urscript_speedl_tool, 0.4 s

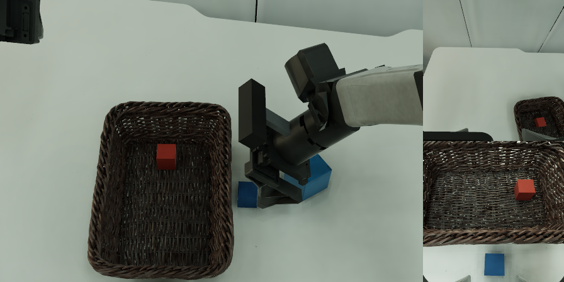R 79 816 543, -65 76 2, 3 -1 100, 61. L -247 553 593, 12 64 75, 99 -1 -15, 74. Camera 860, 0 79 61, 100 0 0

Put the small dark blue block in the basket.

speedl(in_tool([-0.001, 0.000, 0.035, 0.00, 0.00, 0.00]), a=5) # right
rq_move(47) # right
speedl(in_tool([0.000, 0.000, 0.000, 0.00, 0.00, 0.00]), a=5) # left
rq_move(1) # left
